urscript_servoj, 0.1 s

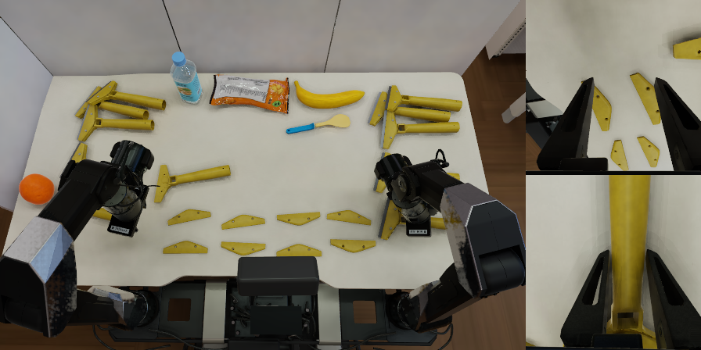R joints 12 103 -54 54 -28 114, 203 -359 19, -5 -50 -87, -99 12 -1, 30. L joints -15 93 -70 70 6 -93, 192 296 95, 2 10 -99, 98 -20 0, 51. Camera -3 2 857, 36 2 -93, 1 -100 -2
servoj([0.2158, 1.8005, -0.9452, 0.9389, -0.4853, 1.9851]) # right
rq_move(176) # right
servoj([-0.2651, 1.6194, -1.2297, 1.2178, 0.0971, -1.6251]) # left
rq_move(121) # left

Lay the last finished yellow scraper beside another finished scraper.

servoj([0.2168, 1.7990, -0.9365, 0.9325, -0.4854, 1.9862]) # right
rq_move(120) # right
rq_move(120) # left
